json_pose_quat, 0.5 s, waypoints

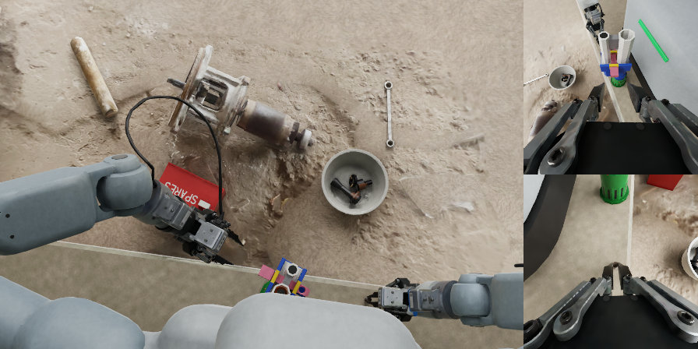R 142 -203 138, -6 53 -85, 99 12 0, 10. L 188 111 354, -24 -64 -73, -94 34 0, 40. Camera 100 44 1551, 21 3 -98, 14 -99 0
{"right": {"position": [0.142, -0.203, 0.138], "rotation": [0.206, -0.637, -0.720, -0.183], "gripper": 0.010}, "left": {"position": [0.188, 0.111, 0.354], "rotation": [0.300, 0.533, -0.763, 0.208], "gripper": 0.040}}

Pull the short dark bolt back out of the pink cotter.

{"right": {"position": [0.142, -0.203, 0.140], "rotation": [0.205, -0.638, -0.719, -0.183], "gripper": 0.028}, "left": {"gripper": 0.041}}
